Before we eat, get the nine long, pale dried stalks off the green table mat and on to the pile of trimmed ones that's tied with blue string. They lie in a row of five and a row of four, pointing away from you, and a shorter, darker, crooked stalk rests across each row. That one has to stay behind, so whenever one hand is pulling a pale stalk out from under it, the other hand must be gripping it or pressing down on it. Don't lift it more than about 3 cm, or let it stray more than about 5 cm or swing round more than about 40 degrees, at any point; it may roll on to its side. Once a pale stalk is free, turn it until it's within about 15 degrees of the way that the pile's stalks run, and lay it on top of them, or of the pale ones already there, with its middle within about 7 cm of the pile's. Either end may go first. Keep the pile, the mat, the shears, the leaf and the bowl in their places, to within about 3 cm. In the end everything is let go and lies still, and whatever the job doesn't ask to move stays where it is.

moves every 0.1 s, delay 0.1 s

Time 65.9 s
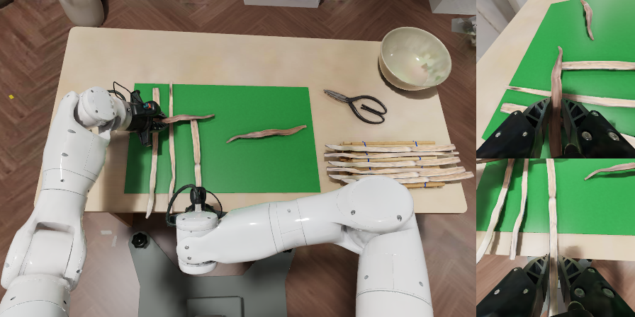C569 R491721297497590543600500507014e566631277 L462718362552579532527521406015e427657262

R536491468
R544477488
R551466502e551461488
R557462514501505500490e557456480
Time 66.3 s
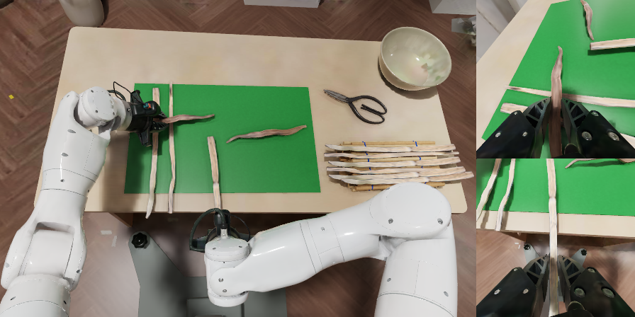C569 R506716285497591541600500508014e579627273 L462718362552579532527521406015e427657262

R560463519502508500490
R561474524502516500490
R562483527502524500490
R558491529501527500490
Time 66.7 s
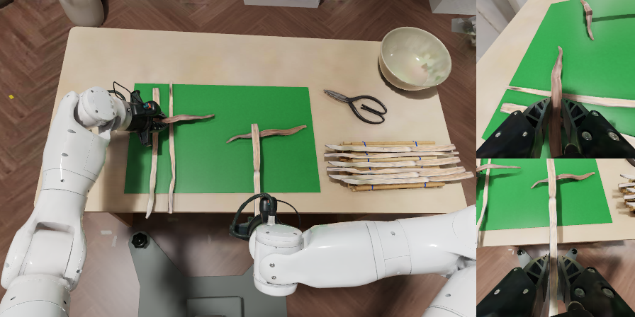C569 R529705291503591541600500493014e599614263 L462718362552579532527521406015e427657262

R555496530501528500490
R553498530501528500490
R552498528501528500490
R553498529501528500490
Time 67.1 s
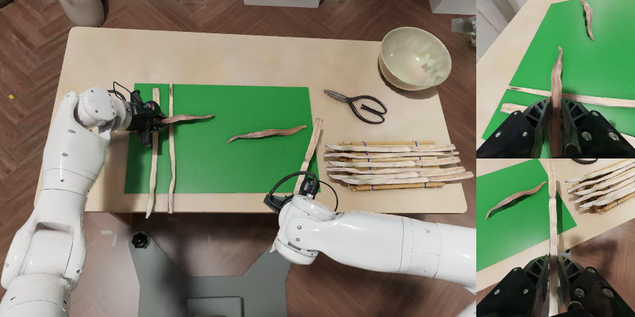C569 R550704301518591537590500456014e606612254 L462718362552579532527521406015e427657262

R553498529501528499490
R553498528501528499490
R552498528501527500490
R552499527501528500490
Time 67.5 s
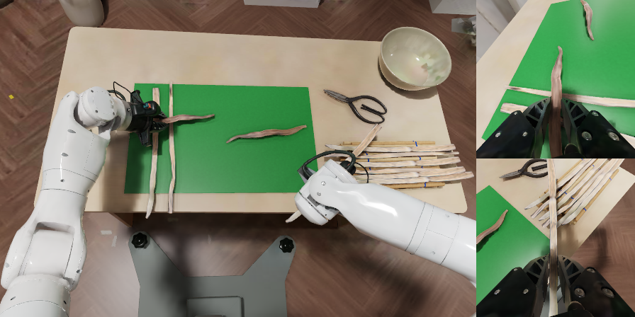C569 R570703311531591528567500425014e608611251 L462718362552579532527521406015e427657262

R553499527501528499490
R551499527500527499490
R550499527500527500490
R548499526501526500490
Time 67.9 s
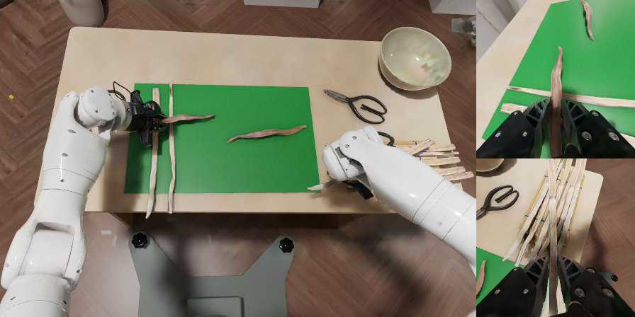C569 R591703320540591513533499406014e607612253 L462718362552579532527521406015e427657262

R546500524501525499490
R531509516500517499490
R518517510500510500490
R507521504500504500490
